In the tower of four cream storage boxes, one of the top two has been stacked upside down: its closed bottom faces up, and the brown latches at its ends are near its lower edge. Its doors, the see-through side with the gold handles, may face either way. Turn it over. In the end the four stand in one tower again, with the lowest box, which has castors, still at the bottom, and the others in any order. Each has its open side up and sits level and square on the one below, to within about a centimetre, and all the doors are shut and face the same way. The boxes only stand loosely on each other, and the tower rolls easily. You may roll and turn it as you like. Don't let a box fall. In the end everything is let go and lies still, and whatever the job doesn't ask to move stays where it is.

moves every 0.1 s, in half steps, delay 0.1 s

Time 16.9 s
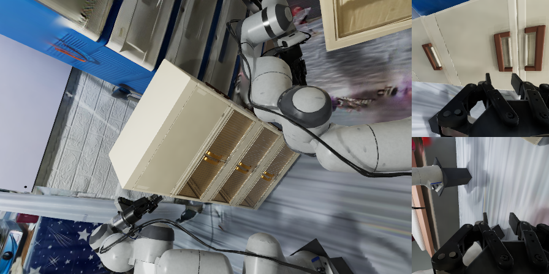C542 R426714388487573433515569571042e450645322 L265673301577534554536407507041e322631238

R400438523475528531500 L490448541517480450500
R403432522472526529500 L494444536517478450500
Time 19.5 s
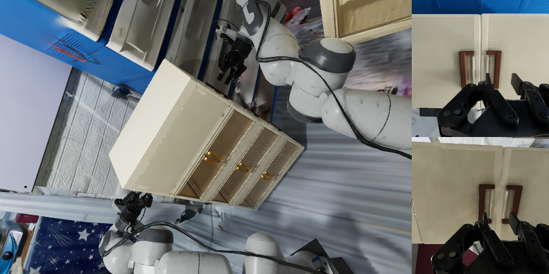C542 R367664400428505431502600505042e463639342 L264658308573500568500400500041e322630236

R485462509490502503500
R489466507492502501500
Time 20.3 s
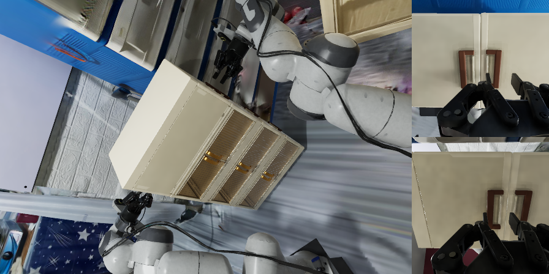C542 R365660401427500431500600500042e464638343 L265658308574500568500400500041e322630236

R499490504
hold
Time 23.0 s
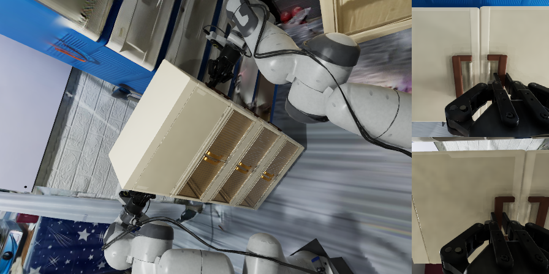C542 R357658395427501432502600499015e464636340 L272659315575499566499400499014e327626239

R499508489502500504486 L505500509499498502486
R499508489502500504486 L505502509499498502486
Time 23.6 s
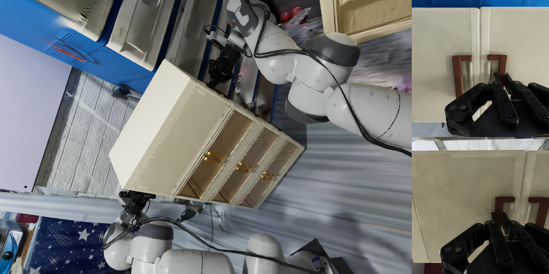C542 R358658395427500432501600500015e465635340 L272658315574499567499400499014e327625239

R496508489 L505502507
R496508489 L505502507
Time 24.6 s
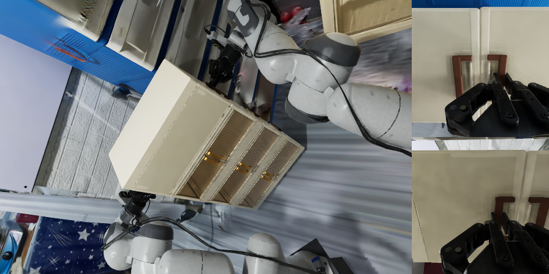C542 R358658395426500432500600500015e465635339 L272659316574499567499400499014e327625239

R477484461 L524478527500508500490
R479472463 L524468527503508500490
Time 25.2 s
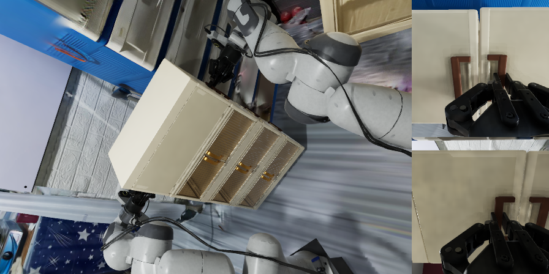C542 R358657395425500433500600501015e465633338 L272657316574500568501400499014e328625239

R477416461513494518490e514476488 L525414523517510511490
R477414461520494523490 L527414521524510514490
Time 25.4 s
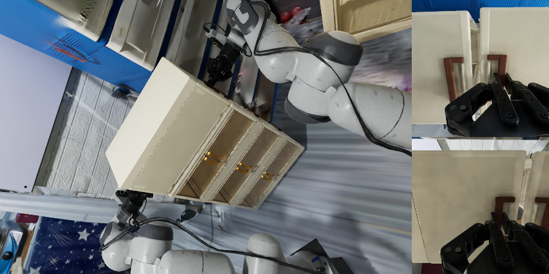C542 R358654395425500434497600503015e466632338 L272653316573501568504400498014e329624238

R476416463528494530490 L527416521534510522490
R476418463534492535490 L528420520540510527490
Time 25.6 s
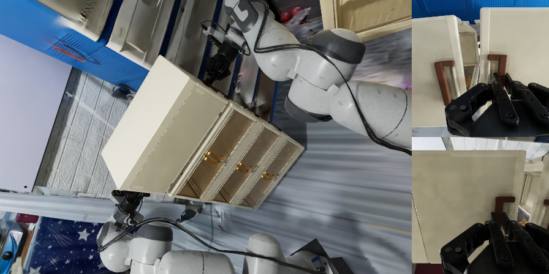C542 R359650395425500434491599509015e467631338 L272650316573501568510401492014e330623238

R473418463539492538490 L526420518544510532490
R473416463540492540490 L526420518545510533490
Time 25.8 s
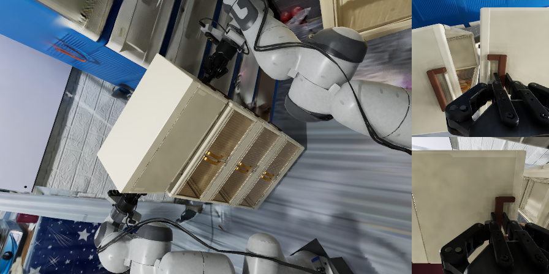C542 R359647395425500434483597519015e468630338 L272647317573501568518403482014e330622238

R473418463540492540490 L526420518547510535490
R474418462540492540490 L528420520547512535490
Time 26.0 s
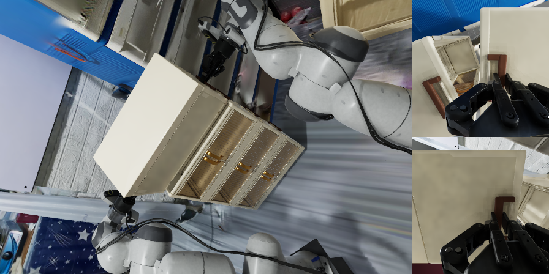C542 R358644395425500434474592529015e469629337 L272643316573501568528408472014e331622237

R474422462540492540490 L528424520545512533490
R474424462540492540490 L528428520545512533490
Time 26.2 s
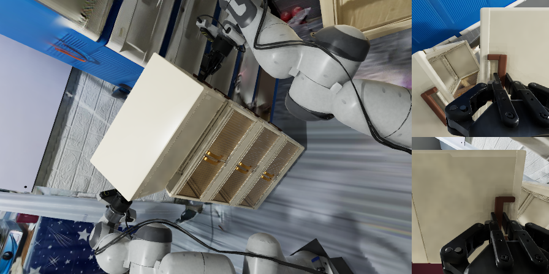C542 R359641395425500434465585539015e469629337 L272640317573501569536415463014e331621237

R473430460540492540490 L528432517545512533490
R471432462540492540490 L528434517545512533490
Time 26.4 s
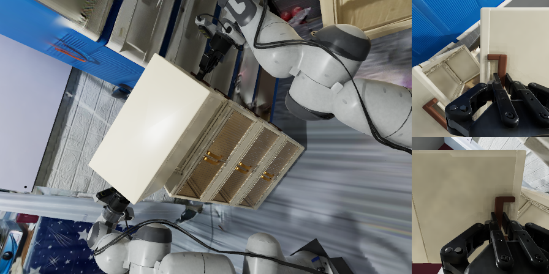C542 R359638395425500434458577548015e470628337 L272638317573501568544423454014e331621237

R471436462540492540490 L529438515545512533490
R471440462537492540490 L529440515545512533490
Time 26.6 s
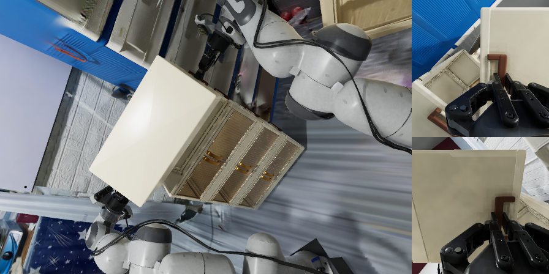C542 R359636395425500434451567556015e470628337 L272636317573501568551433446014e331621237

R473444460537492540490 L529444515545510533490
R473448460537492540490 L529446515544510532490
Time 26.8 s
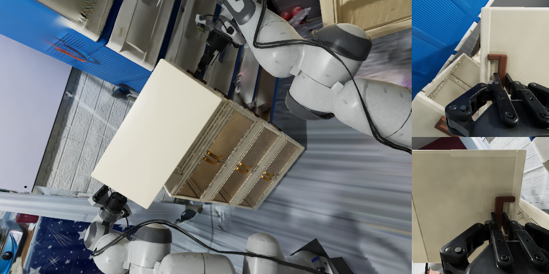C542 R359635395425500434445555563015e470628337 L272635317573501568557445440014e331621237

R473452460537492540490 L529450515544510532490
R473456460536492539490 L529454515544512532490
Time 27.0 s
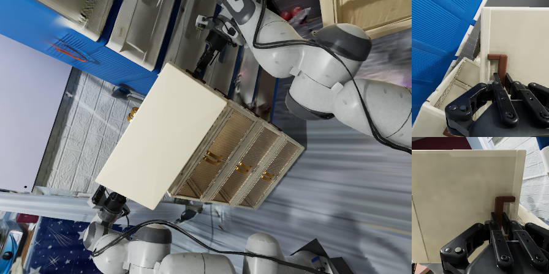C542 R359634395425500434440542568015e470628337 L272634317573501569562457435014e332621237

R473460460536492539490 L530456516542512534490
R474462462536492539490 L529458518542512534490
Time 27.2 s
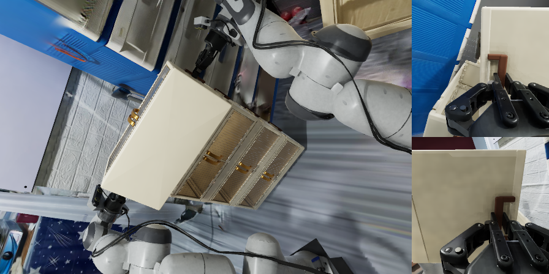C542 R359633395425500434437529572015e470628337 L272633317573501568566470431015e332621236

R474454462536492539490 L529450518544510535490
R474446462536492539490e477514490 L529442518545510533490
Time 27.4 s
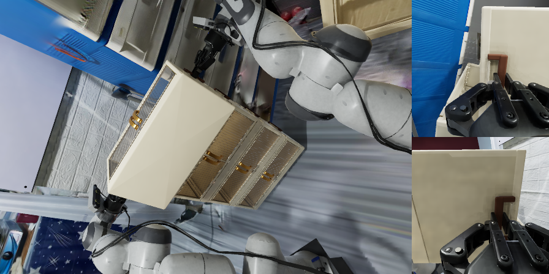C542 R359633395425500434435515575015e470628336 L272633317573501568568484428015e332621236

R471438462536492539490e477514490 L528434517544510532490
R471432462536490539490 L528428517544510532490
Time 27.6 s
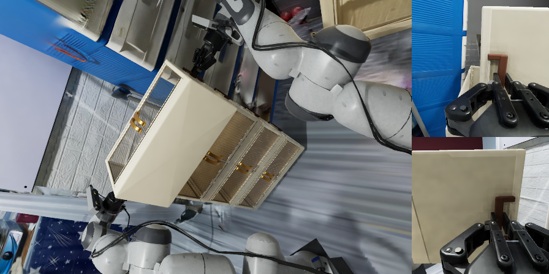C542 R359631395424500435435500576015e469628336 L272631317573501568568499427015e332620236

R470422461537490537490 L529416515542510534490
R470412461537490537490 L529406515542510534490
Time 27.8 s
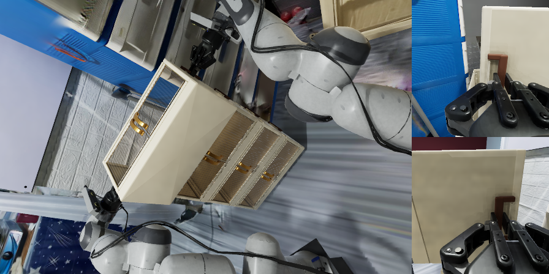C542 R359628395424500435435486575015e469628336 L272628317573501569568513428015e332620236

R471406459537490537490 L528402512542510534490
R471406459537490537490 L528400512542510534490
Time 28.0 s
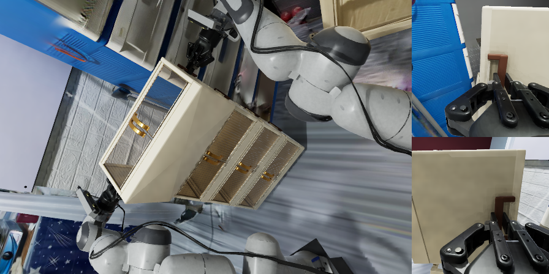C542 R359624395424500435437476574015e469628336 L272625317573501569567523429015e332620236

R470412458537490537490 L528406512542512534490
R468416459538490535490 L528412512544512535490
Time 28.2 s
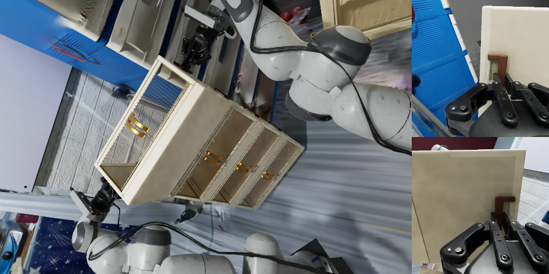C542 R359618395424499435441459569015e470627336 L272618317573500569563540433015e333620235

R468424459538490535490 L527420514544512535490
R468430459538490535490 L526426513543512536490
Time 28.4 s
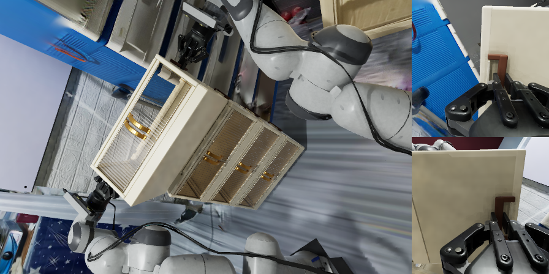C542 R359615395424499435444450566015e470627337 L272615317572500569560549437015e333620235

R467440458538490535490 L526434513543512536490
R466446460538492535490 L526442513543512536490
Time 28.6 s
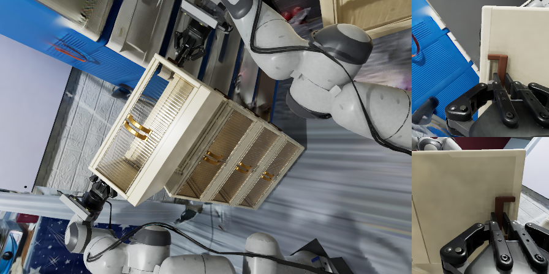C542 R360611395424499435451435558015e470628337 L272611317572501569553564444015e333620235

R466454460538492535490 L524450511544512535490
R466458460540492537490 L524458511544512535490
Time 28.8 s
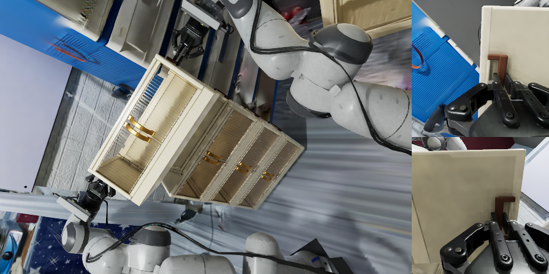C542 R360609395424499435455428553015e470628338 L272609317572501569548571449015e333620235

R466466460540492537490 L524464511544512535490
R466472460540492537490 L526470513545512536490
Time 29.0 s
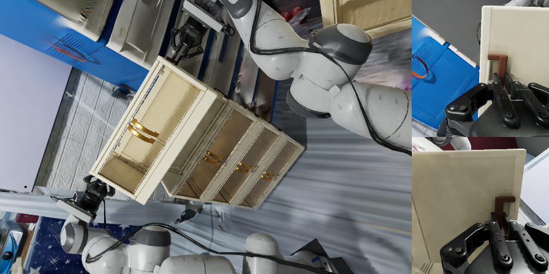C542 R360608395424499434462419545015e470628338 L272608317572501569541580457015e333620235

R466480460541492538490 L526478513545512536490
R467486458541492538490 L526484513545512536490
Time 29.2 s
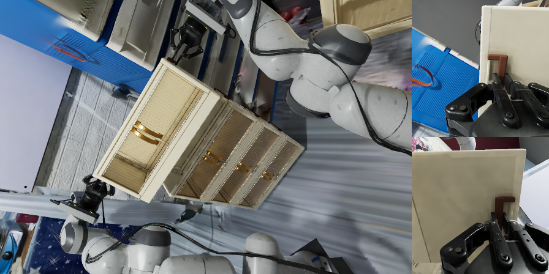C542 R359608395424499434472410534015e470629338 L272608317572501569530590468015e333620235

R467494458541492538490 L526492513545514536490
R470498458538492535490 L527498511542514534490
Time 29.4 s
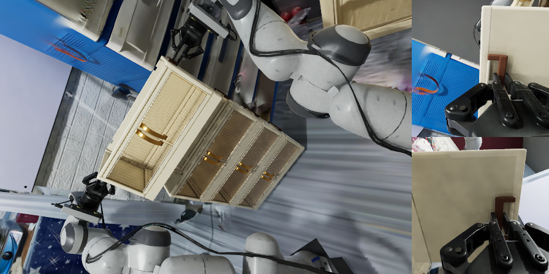C542 R359609395424499435479406526015e469629338 L272609317572501569523594475015e332620235

R471494456527490527490 L530496511531514525490
R474494456523490523490 L533498511527514521490
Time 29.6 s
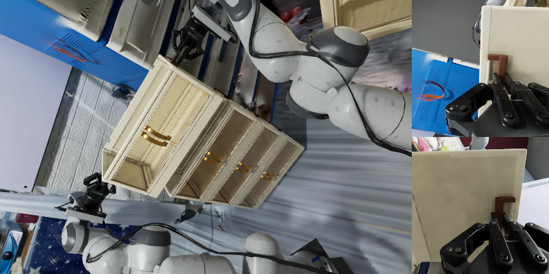C542 R358611395424500435486402516015e469630338 L271610317572501569515598484015e332620235

R476492456520490523490 L534496509525514520490
R478490454517490521490 L535494510522514517490
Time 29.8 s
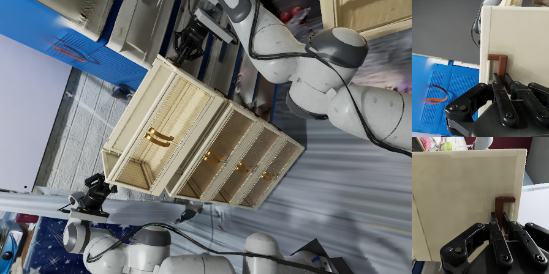C542 R358613396424500435492401509015e468630338 L271612318572501569508599491015e332620235

R478490454513490518490 L535496510520514513490
R479490453512490517490 L537498509518514512490
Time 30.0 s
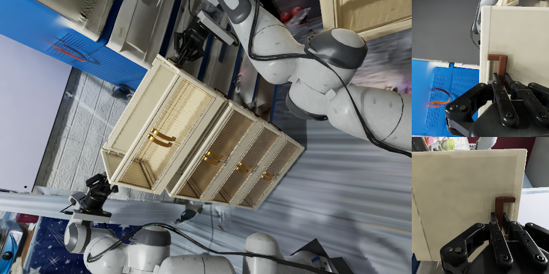C542 R358614396424500435495400506015e468630338 L271612318572501569505600494015e332620235

R479486453510490513490 L537494509514514508490
R479482453507490511490 L537488509511514506490
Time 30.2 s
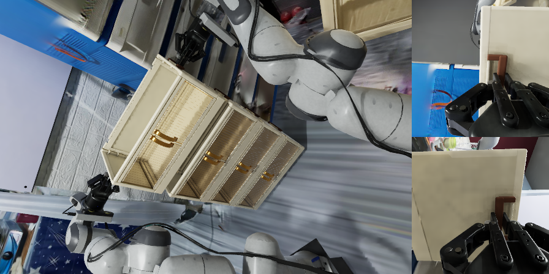C542 R358615396424500435498400502015e467630337 L271614318572500569502600498015e332620235

R479476453504490508490 L537482509508514503490
R479472453502490507490 L537480509506514502490
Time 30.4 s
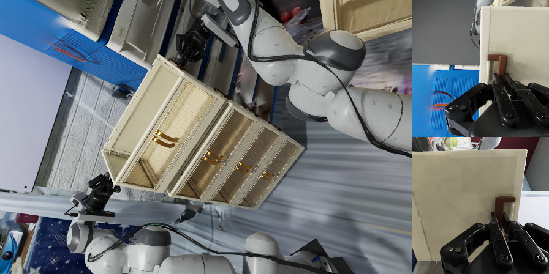C542 R358616396424500435499400501015e467630337 L271615318572500569501600499015e332620235

R479472453501490506490 L537478509504514501490
R479472453501488506490 L537478509504514501490
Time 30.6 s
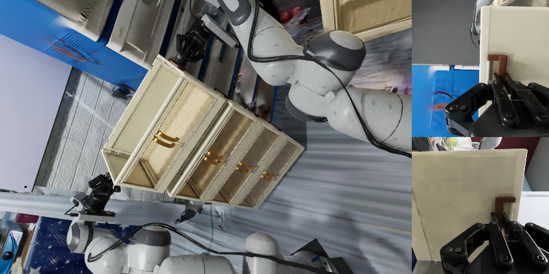C542 R358616396424500435499400501015e467630337 L271615318572500569500600499015e332620235

R479472453501488506490e482512491 L537478509504514501490
R479472453501488506490 L537478509504514501490
